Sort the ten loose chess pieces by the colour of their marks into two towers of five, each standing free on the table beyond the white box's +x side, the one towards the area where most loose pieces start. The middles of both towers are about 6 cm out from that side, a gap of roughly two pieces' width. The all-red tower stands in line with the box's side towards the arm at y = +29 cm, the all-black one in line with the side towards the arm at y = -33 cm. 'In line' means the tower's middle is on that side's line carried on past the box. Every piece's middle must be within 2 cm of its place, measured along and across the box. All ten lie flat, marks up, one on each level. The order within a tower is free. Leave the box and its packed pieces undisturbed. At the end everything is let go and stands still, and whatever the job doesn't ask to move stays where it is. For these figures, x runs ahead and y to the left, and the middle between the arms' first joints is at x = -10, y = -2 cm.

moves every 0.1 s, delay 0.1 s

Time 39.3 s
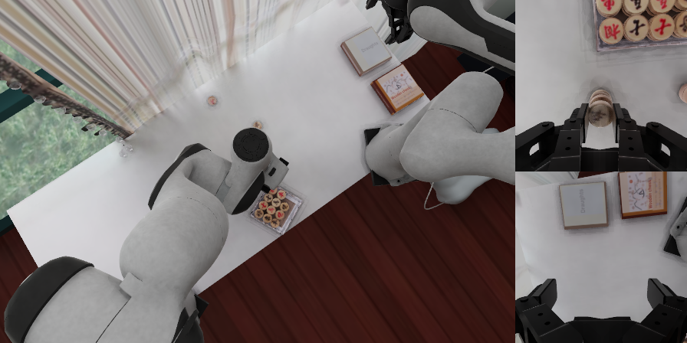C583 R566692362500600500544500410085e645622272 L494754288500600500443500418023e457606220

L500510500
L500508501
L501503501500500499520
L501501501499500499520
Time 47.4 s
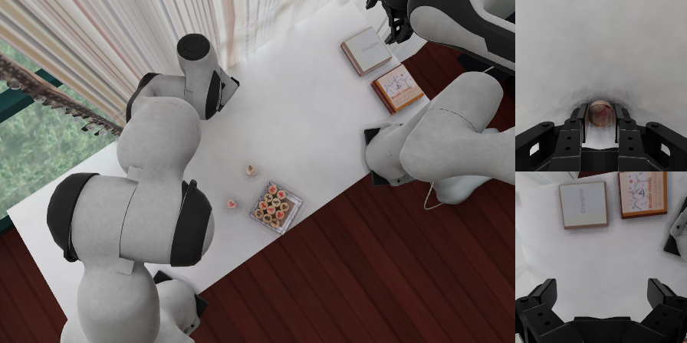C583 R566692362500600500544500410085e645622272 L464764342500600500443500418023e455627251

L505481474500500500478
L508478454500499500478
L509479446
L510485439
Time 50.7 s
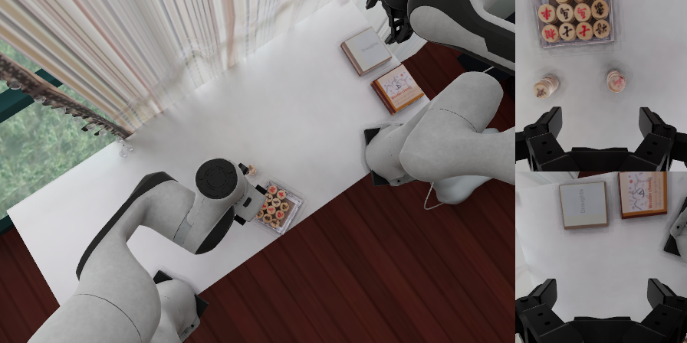C583 R566692362500600500544500410085e645622272 L481731271500600501443501418077e435599189

L500476522
L500484514
L500495504
hold
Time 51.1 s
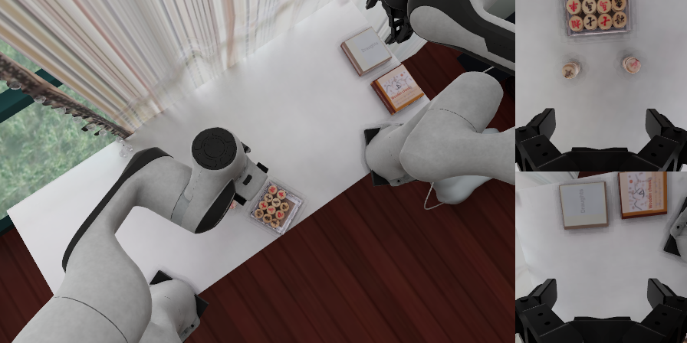C583 R566692362500600500544500410085e645622272 L481721280501600500443501418085e434599188

L499502499
hold
hold
hold
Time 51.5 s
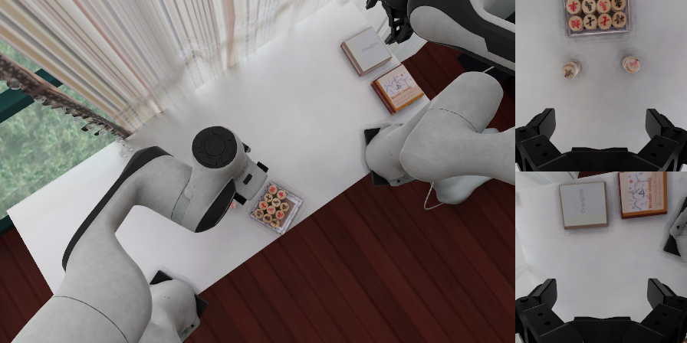C583 R566692362500600500544500410085e645622272 L481721280500600500443500418085e434599188

hold
hold
hold
hold
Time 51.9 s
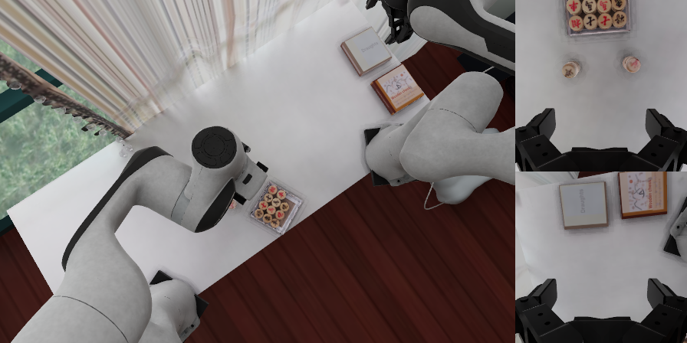C583 R566692362500600500544500410085e645622272 L481721280500600500443500418085e434599188

hold
hold
hold
hold
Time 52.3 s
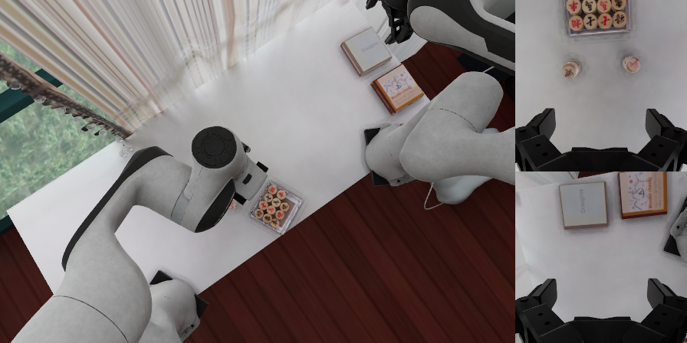C583 R566692362500600500544500410085e645622272 L481721280500600500443500418085e434599188

hold
hold
hold
hold
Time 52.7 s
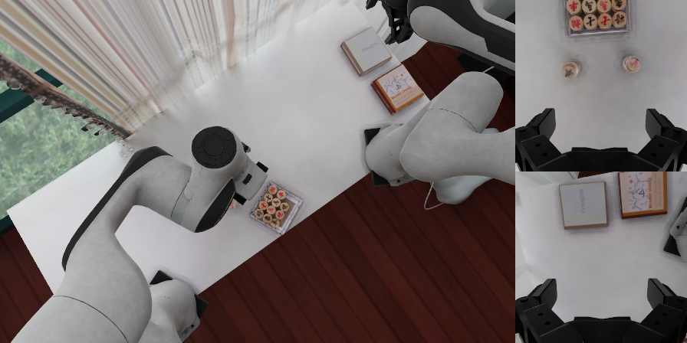C583 R566692362500600500544500410085e645622272 L481721280500600500443500418085e434599188

done
